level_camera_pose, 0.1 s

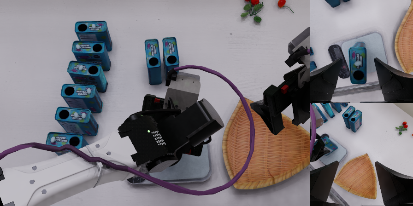R 191 602 276, -57 49 66, 76 1 65, 88. L 8 735 246, 12 78 62, 97 4 -23, 80. Camera 855, -4 92 39, 100 4 0
R548650319443549566576501565088 L502684311512578562597504477080

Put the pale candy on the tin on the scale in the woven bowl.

R548650319443548566576501565088 L502668308514576563597501477080
